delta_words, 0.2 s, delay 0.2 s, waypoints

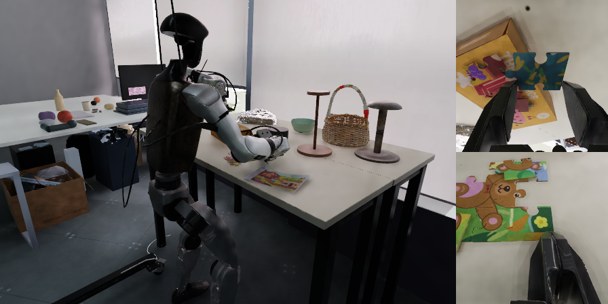R 124 389 1045, -32 54 78, 91 -4 40, 0. L -37 290 1251, 0 97 25, -100 1 -4, 43. Camera 400, 0 33 94, 100 0 0

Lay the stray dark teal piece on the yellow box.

R right 0 tipaway 0 L right 46 up 5 away 31 cw 8 tipright 1 close 3
